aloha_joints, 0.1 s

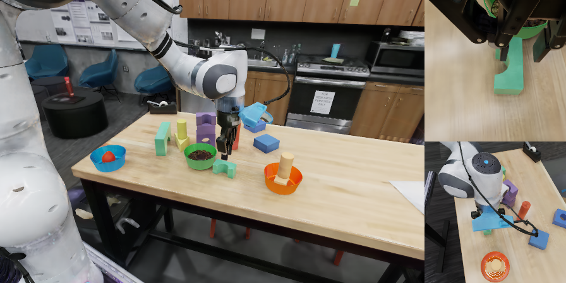R joints -20 2 0 -131 0 133 -113, 486 -179 74, -2 -1 -100, 100 6 -2, 35. Camera -124 -427 505, 77 39 -50, 45 -89 2
[-0.353, 0.038, 0.005, -2.284, -0.003, 2.330, -1.979, 0.40]

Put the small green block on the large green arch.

[-0.357, 0.029, 0.002, -2.308, 0.017, 2.362, -1.990, 0.39]
